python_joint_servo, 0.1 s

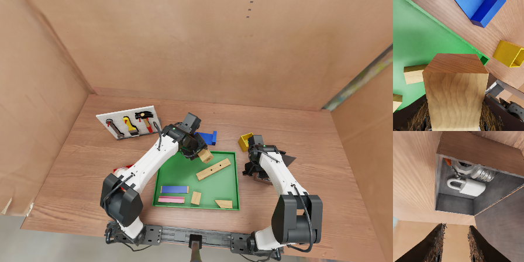R joints 4 101 69 -61 38 -90, 305 -331 103, 0 -62 -79, 100 7 -5, 24. L joints -28 105 93 -56 20 -67, 353 3 166, 13 -46 -88, 55 -70 45, 48. Camera 62 10 881, 48 3 -87, 8 -100 1
right.servo_j([0.070, 1.763, 1.208, -1.072, 0.663, -1.570])
right.gripper.move(0.024)
left.servo_j([-0.489, 1.831, 1.620, -0.979, 0.340, -1.164])
left.gripper.move(0.048)

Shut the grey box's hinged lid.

right.servo_j([0.096, 1.719, 1.258, -1.113, 0.670, -1.547])
right.gripper.move(0.025)
left.servo_j([-0.478, 1.868, 1.615, -1.074, 0.181, -1.099])
left.gripper.move(0.004)
